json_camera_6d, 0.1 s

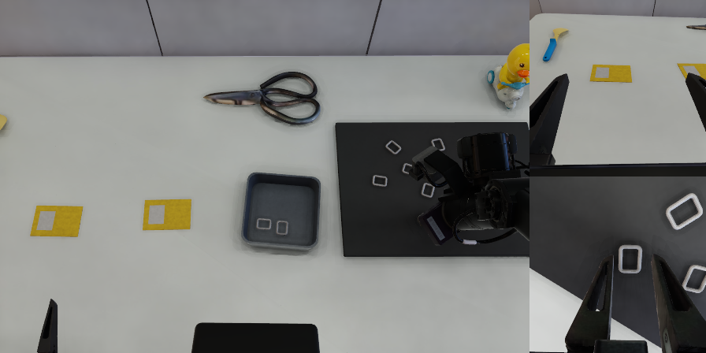R 271 63 875, -20 14 97, 82 -52 24, 31. L -340 183 732, 1 -89 45, 100 -1 -4, 96. Camera 855, 0 -42 -91
{"right": {"position": [0.271, 0.063, 0.875], "rotation": [-0.539, -0.843, 0.008, 0.819, -0.521, 0.242], "gripper": 0.031}, "left": {"position": [-0.340, 0.183, 0.732], "rotation": [-0.043, -0.449, -0.893, 0.999, -0.010, -0.044], "gripper": 0.096}}

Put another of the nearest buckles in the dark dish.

{"right": {"position": [0.272, 0.071, 0.887], "rotation": [-0.534, -0.845, 0.028, 0.822, -0.512, 0.249], "gripper": 0.027}, "left": {"position": [-0.340, 0.183, 0.732], "rotation": [-0.043, -0.449, -0.893, 0.999, -0.010, -0.044], "gripper": 0.096}}
